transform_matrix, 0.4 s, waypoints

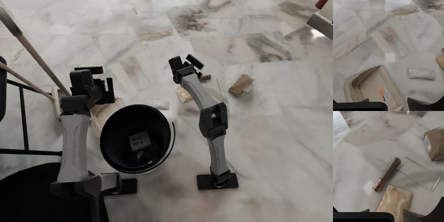R 525 -151 150, 60 -49 -63, -71 -69 -15, 61. L 337 250 307, 75 -2 -66, -2 -100 1, 73. Camera -95 -13 951, 47 0 -88, -5 -100 -2
right matrix: 0.362 -0.709 0.605 0.525 -0.534 -0.690 -0.489 -0.151 0.764 -0.146 -0.629 0.150; gripper: 0.061
left matrix: 0.664 -0.018 0.747 0.337 -0.007 -1.000 -0.019 0.250 0.747 0.007 -0.664 0.307; gripper: 0.073

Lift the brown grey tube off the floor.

right matrix: 0.102 -0.814 0.572 0.586 -0.589 -0.513 -0.625 -0.135 0.802 -0.273 -0.531 0.077
